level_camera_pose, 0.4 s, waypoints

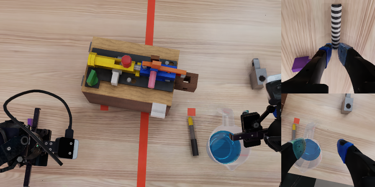R 232 638 120, -4 87 49, 99 -4 16, 49. L -228 798 61, 1 100 -1, -7 -1 -100, 11. Camera 819, 0 97 24, 100 0 0
R558659280496587549599496516049 L443699265501600499493499400011

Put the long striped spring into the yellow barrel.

R558659280496587549599495516050 L442694266500600500494500400000
